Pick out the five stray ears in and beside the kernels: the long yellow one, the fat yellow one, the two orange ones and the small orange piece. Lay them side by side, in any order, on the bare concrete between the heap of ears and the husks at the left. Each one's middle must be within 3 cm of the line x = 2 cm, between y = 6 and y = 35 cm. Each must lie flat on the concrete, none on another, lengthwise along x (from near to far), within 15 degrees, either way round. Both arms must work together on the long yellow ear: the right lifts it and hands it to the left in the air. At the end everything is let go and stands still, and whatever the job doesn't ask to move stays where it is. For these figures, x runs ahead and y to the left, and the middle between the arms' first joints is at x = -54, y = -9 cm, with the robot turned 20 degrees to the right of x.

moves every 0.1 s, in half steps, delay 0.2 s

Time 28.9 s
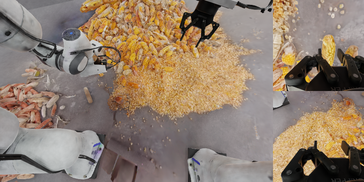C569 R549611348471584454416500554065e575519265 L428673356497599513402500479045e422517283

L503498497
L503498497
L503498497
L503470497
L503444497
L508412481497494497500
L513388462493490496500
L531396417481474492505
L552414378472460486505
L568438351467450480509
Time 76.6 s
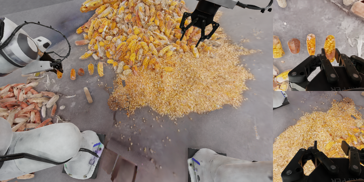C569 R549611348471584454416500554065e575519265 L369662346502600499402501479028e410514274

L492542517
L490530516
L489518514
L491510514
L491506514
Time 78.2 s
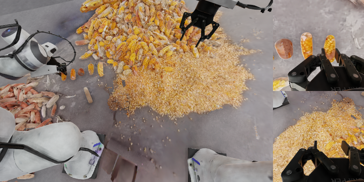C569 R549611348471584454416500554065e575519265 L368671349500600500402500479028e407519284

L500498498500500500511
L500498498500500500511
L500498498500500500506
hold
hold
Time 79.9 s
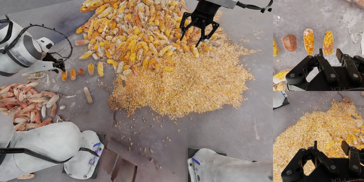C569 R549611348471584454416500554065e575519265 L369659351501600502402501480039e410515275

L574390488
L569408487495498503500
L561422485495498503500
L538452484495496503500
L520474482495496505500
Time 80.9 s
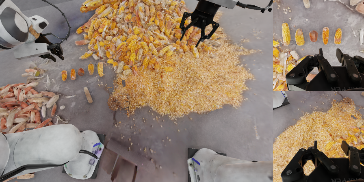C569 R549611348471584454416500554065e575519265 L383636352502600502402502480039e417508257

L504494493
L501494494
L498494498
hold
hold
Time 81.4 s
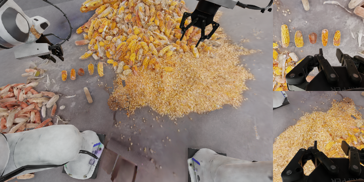C569 R549611348471584454416500554065e575519265 L383636351500600500402500479039e417508256

hold
hold
hold
hold
hold
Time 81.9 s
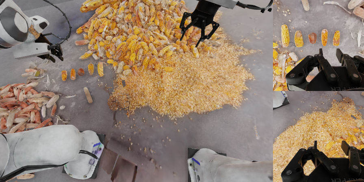C569 R549611348471584454416500554065e575519265 L383635351500600500402500479039e417508255

hold
hold
hold
hold
hold
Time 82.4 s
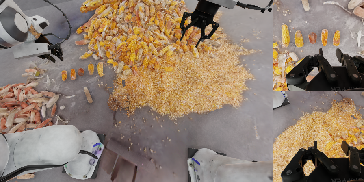C569 R549611348471584454416500554065e575519265 L383635351500600500402500479039e417508255

hold
hold
hold
hold
hold
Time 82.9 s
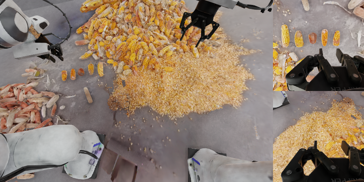C569 R549611348471584454416500554065e575519265 L383635351500600500402500479039e417508255

done
